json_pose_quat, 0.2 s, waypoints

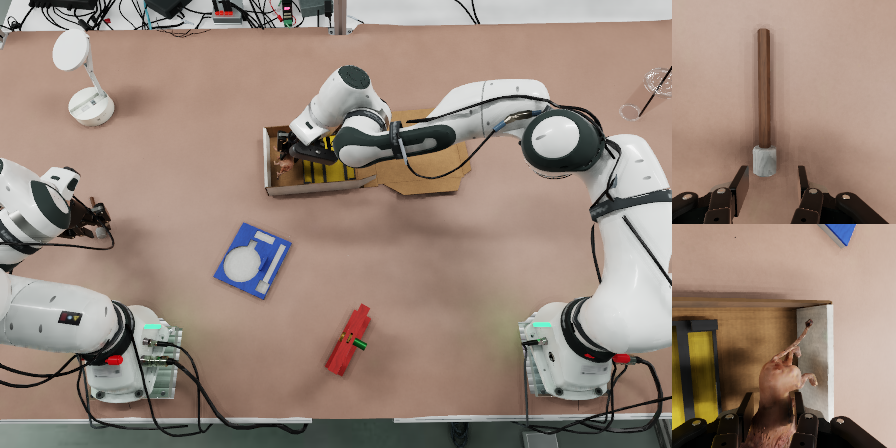R 474 155 54, -7 50 -86, -5 86 51, 39. L 264 663 38, 2 -4 -100, 45 -89 4, 45. Camera -91 14 1037, 34 1 -94, 0 -100 -1
{"right": {"position": [0.474, 0.155, 0.054], "rotation": [0.025, 0.032, -0.964, -0.263], "gripper": 0.039}, "left": {"position": [0.264, 0.663, 0.038], "rotation": [0.019, 0.973, 0.230, 0.004], "gripper": 0.045}}

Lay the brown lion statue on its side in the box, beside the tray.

{"right": {"position": [0.481, 0.164, 0.039], "rotation": [0.011, 0.039, -0.963, -0.265], "gripper": 0.000}, "left": {"position": [0.267, 0.674, 0.024], "rotation": [0.002, 0.974, 0.227, -0.001]}}
